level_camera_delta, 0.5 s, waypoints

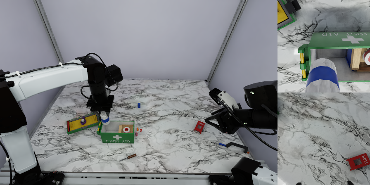R 285 406 334, -44 69 57, 80 1 60, 44. L -151 473 405, 0 100 2, 100 0 -3, 36. Camera 643, 1 65 76, 100 -1 0

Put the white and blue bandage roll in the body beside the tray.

R500500500500500500501 L518504499499504499464
